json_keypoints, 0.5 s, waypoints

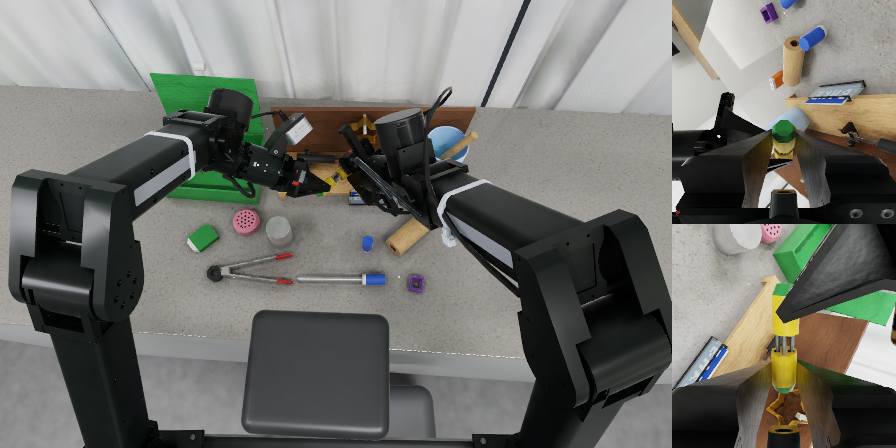R 445 -17 176, 48 50 -72, 51 50 70, 20. L 413 25 178, -2 -82 -57, 52 48 -71, 20. Camera 90 -10 814, 37 2 -93, 0 -100 -2
{"right": {"points": [387.5, -77.2, 262.2, 434.9, -26.7, 162.2, 455.4, -6.7, 189.9]}, "left": {"points": [415.7, 124.0, 246.0, 423.6, 34.9, 163.5, 403.0, 15.8, 191.8]}}

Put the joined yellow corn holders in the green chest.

{"right": {"points": [383.1, -73.1, 263.0, 434.6, -20.3, 167.5, 448.3, -7.1, 185.8]}, "left": {"points": [415.5, 123.9, 246.1, 419.9, 31.4, 168.6, 406.1, 18.6, 187.7]}}
